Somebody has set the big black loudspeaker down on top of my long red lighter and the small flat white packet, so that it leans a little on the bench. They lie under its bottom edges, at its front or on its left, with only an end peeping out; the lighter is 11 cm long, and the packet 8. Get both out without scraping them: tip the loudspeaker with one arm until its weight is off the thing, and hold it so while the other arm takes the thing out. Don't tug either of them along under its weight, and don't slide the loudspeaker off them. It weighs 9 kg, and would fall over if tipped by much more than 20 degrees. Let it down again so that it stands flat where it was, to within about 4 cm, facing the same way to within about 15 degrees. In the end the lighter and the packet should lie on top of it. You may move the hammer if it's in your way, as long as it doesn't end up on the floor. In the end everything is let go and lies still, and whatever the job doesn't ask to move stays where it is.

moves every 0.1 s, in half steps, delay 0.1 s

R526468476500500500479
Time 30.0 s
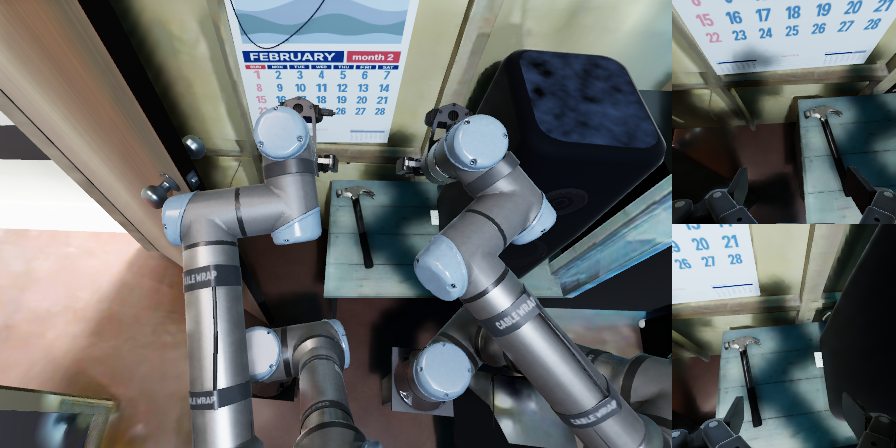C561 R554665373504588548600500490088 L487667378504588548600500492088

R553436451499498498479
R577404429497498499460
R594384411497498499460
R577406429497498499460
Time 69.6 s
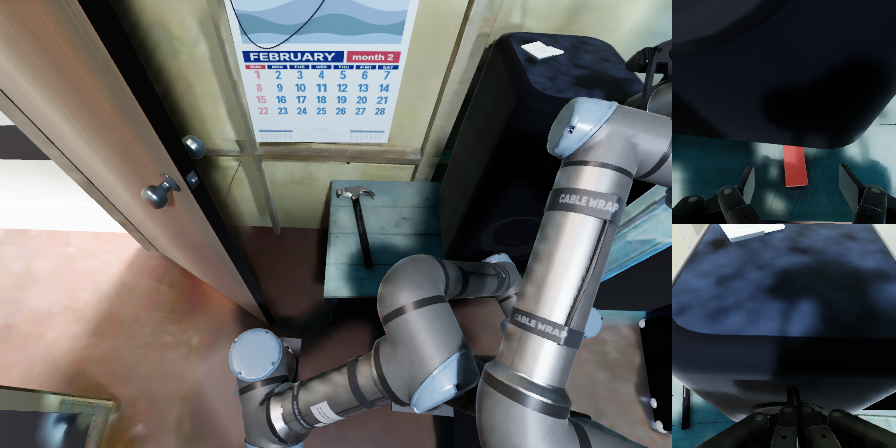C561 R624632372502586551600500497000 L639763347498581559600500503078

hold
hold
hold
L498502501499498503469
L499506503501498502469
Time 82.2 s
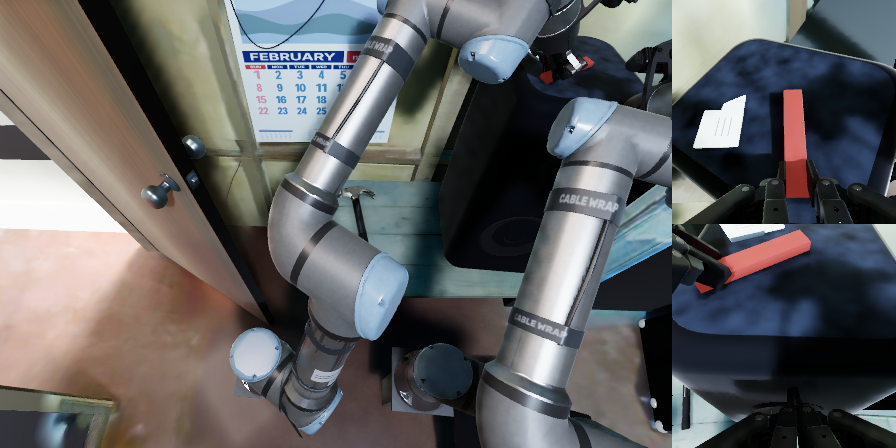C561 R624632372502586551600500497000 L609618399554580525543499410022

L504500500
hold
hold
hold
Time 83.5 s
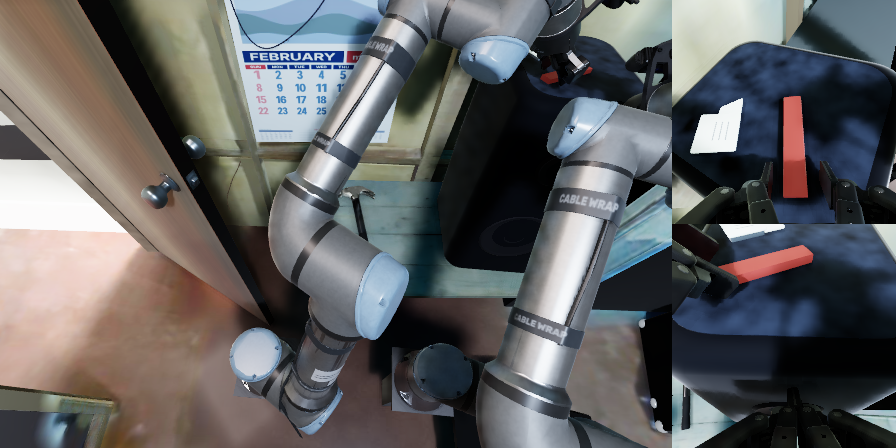C561 R624632372502586551600500497000 L609618399555580525541500409047

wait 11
R499504494 L491492496
R499506487 L483484494
R498508485 L480482493501500497500
R497510479 L475474489
R498512476 L471468486
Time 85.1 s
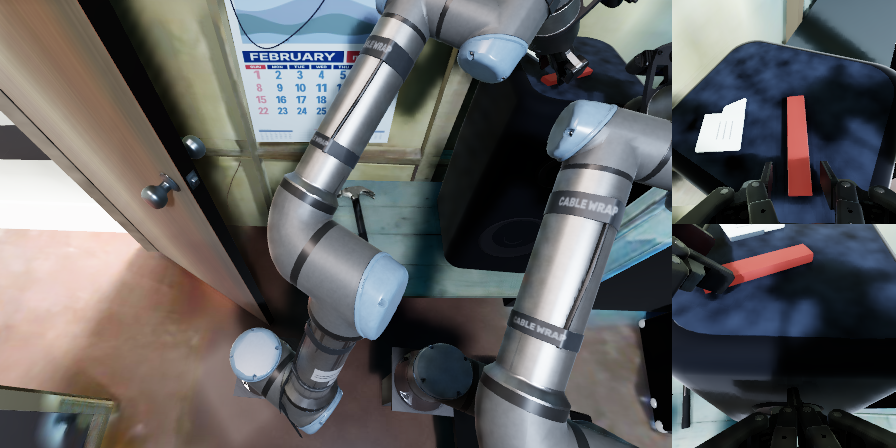C561 R624633371502586551600500497000 L608617398555580524541500409047

R497510479 L475472489
R499512478 L472470488502500496500
R498512476 L471468486
R498510480 L474470487
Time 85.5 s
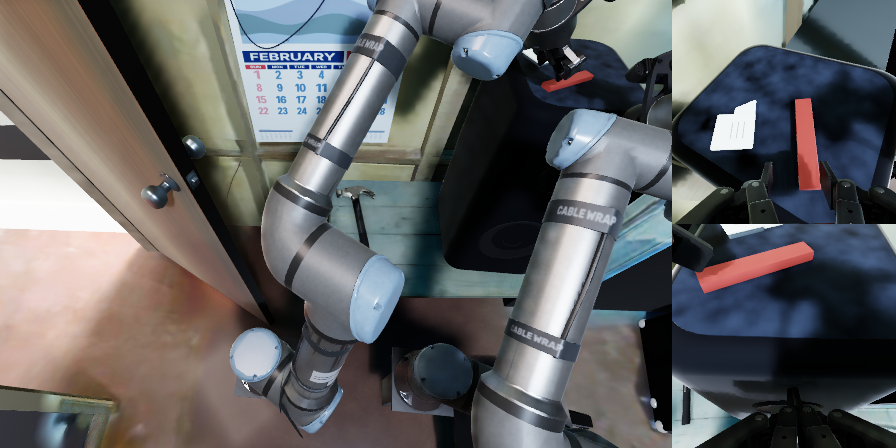C561 R623634368502586550600500497000 L605614397556579525541500409047

R499510478 L474470487502500496500
R498510476 L471468486
R499510478 L474470487
R498510476 L471468486500500496500
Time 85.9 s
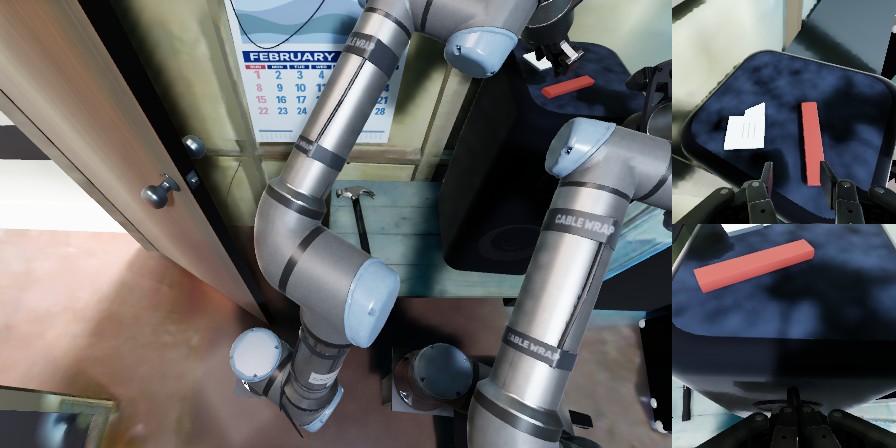C561 R623635365502586550600500497000 L602611396557578525541500409047

R498512476 L471468486
R499510478 L474468487
R498512476 L481476490
R498512471 L487482494
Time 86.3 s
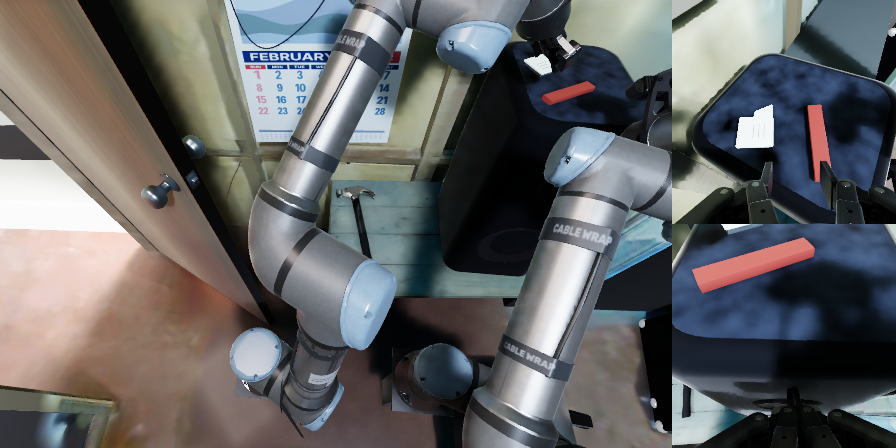C561 R623636362502586550600500497000 L599608394558578525541499409047

R498514469 L493488495
R497514467 L495492496
R498514464 L496494498
R498514464 L496494498
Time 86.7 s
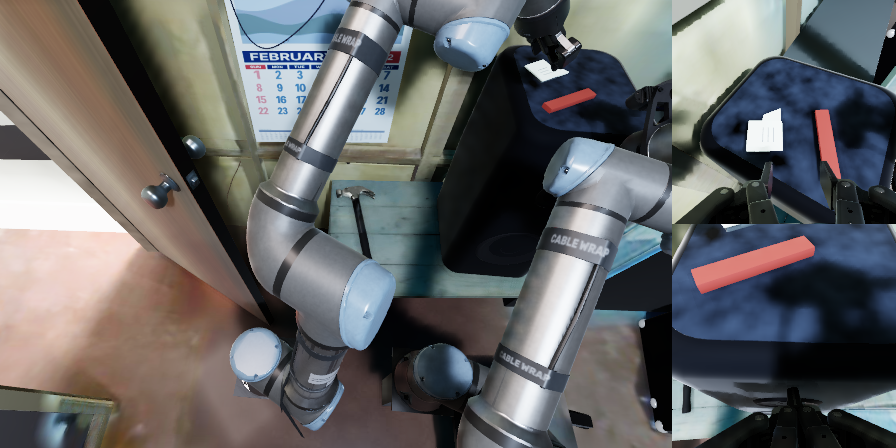C561 R623638358502586550600500497000 L598606394558578525541499409047

R498516464 L497496499
R498516464
R497514470
R497512474
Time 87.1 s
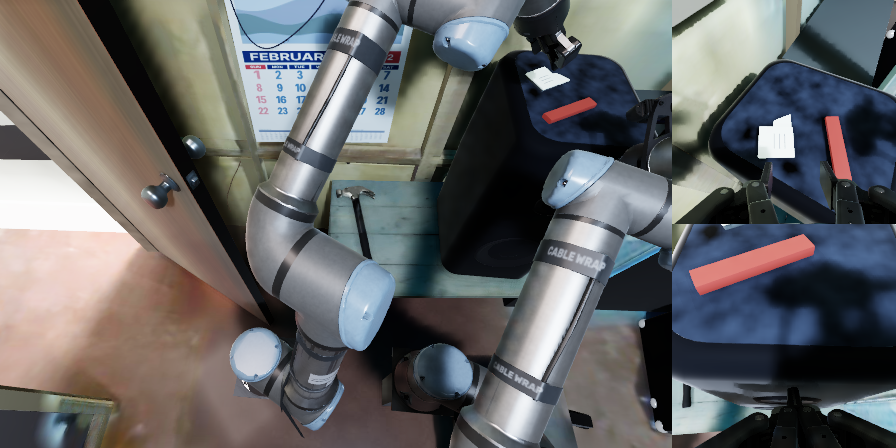C561 R622640354502586550600500497000 L598606394558577525541499409047

R497508479
R498508480
R499506482
R499506482
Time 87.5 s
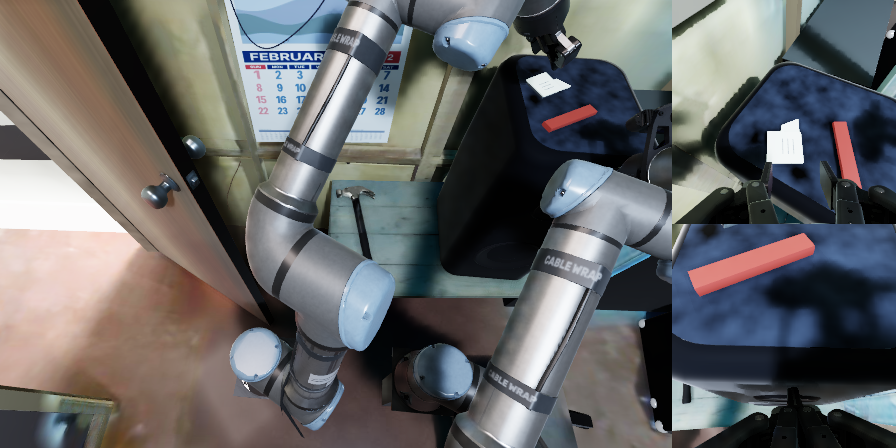C561 R622641350502586550600500497000 L598606394558577525541499409047

R499500482503500501540
R498496480503500501540
R499494478502500499540
R499492478500500500540
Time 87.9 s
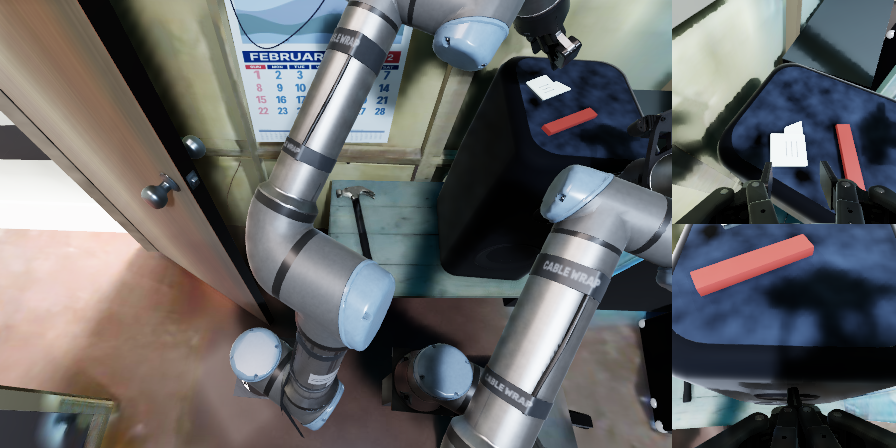C561 R622641348502586551600500497007 L598606394558577525541499409047

R498490480500500500540
R499490482500500500540
R497488483500500500540
R498490485500500500540
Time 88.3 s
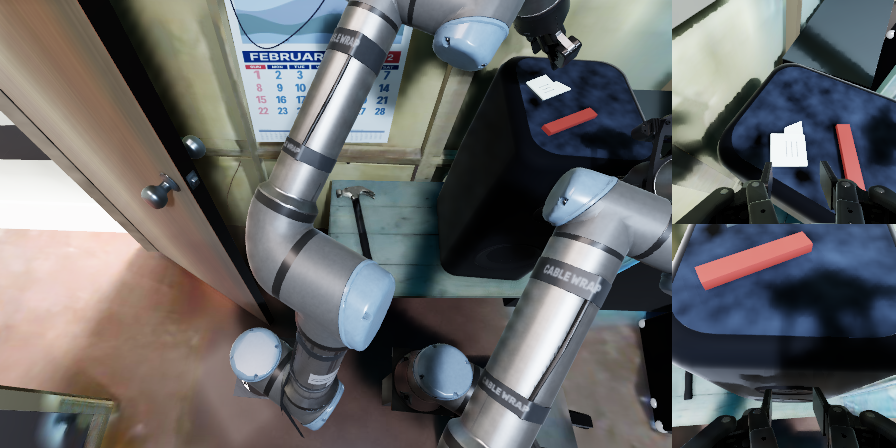C561 R622640346502586551600500497045 L598606394558577525541499409047

R498492485500500500537
R499492487500500500523
R500492488500500500510
R499494489500500500507
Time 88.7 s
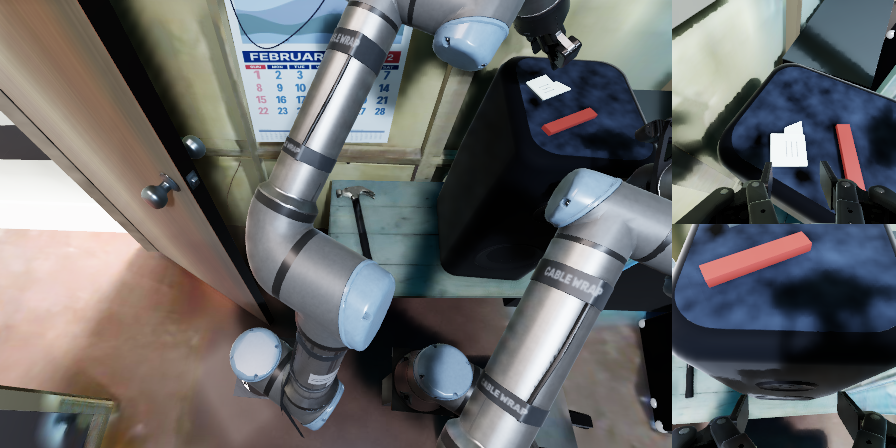C561 R622639344502586551600500497083 L598606394558577525541499409047

R499494491
R499494491
R499494491
R499494491
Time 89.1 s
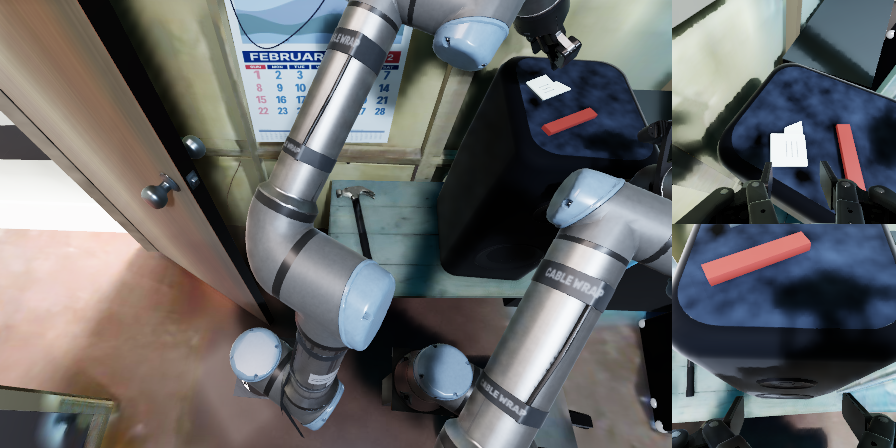C561 R622639343502586551600500497087 L598606394558577525541499409047

R499494491
R499496491
R499496491
R499496491
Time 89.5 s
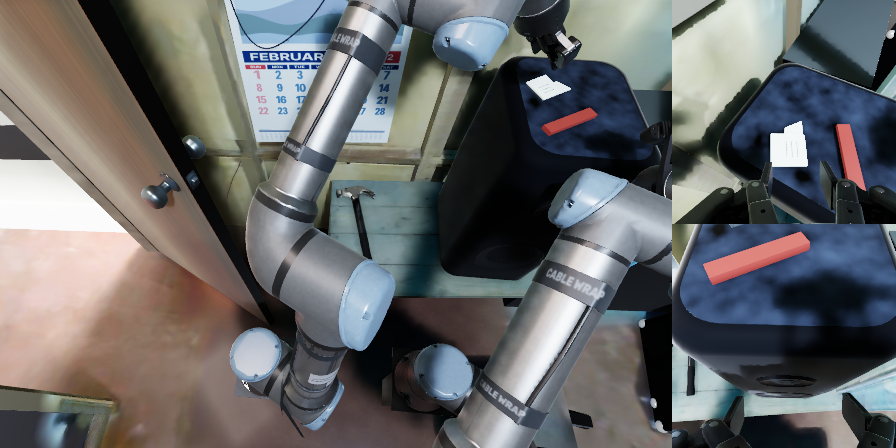C561 R622638342502586551600500497087 L598606394558577525541499409047

R498496492
R498494492
R499496494
R500496496
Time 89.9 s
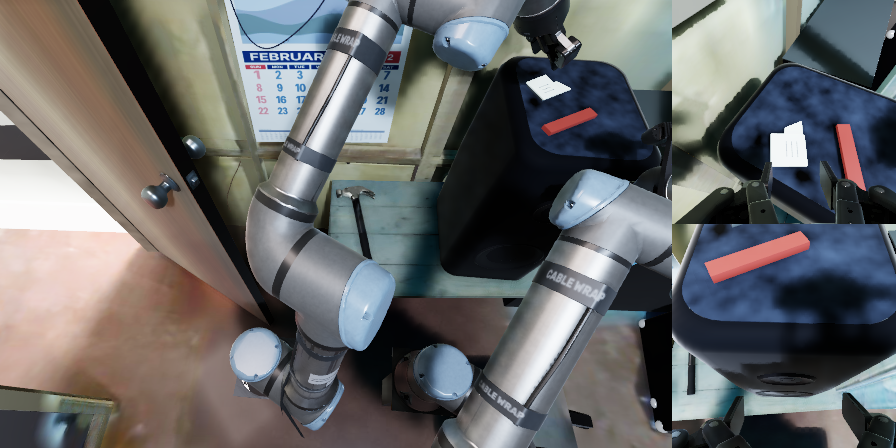C561 R621638342502586551600500497087 L598606394558577525541499409047

hold
hold
hold
hold
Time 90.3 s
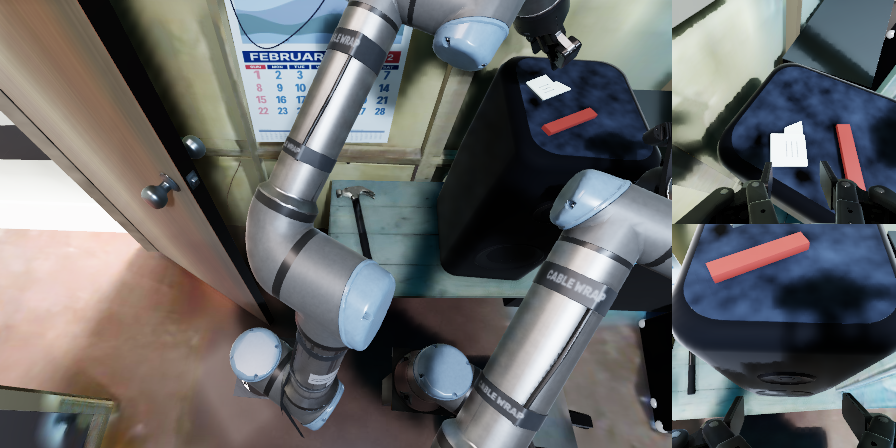C561 R621637341502586551600500497087 L598606394558577525541499409047

hold
hold
hold
hold
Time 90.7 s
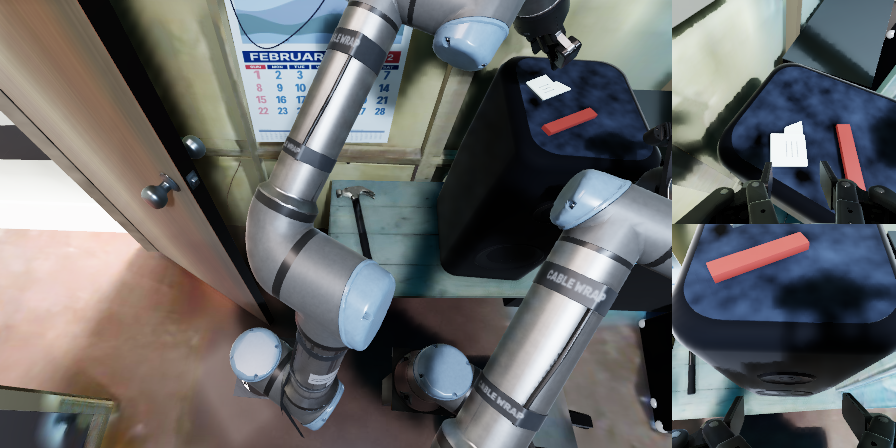C561 R621637341502586551600500497087 L598606394558577525541499409047

hold
hold
hold
hold
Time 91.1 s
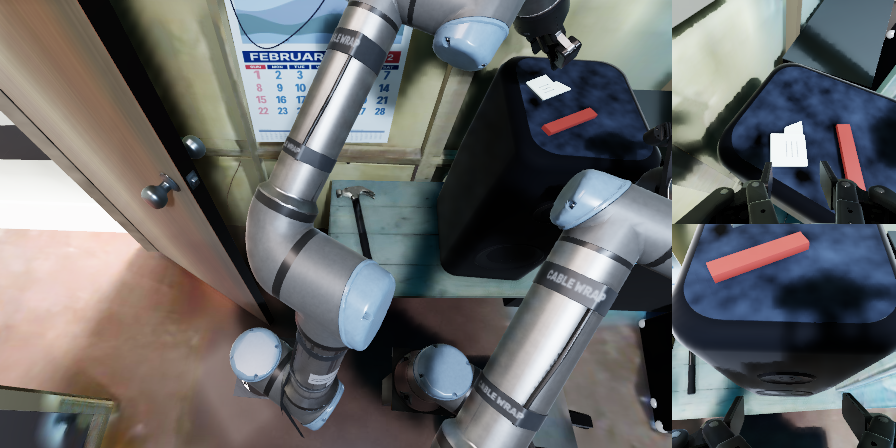C561 R621637341502586551600500497087 L598606394558577525541499409047

done
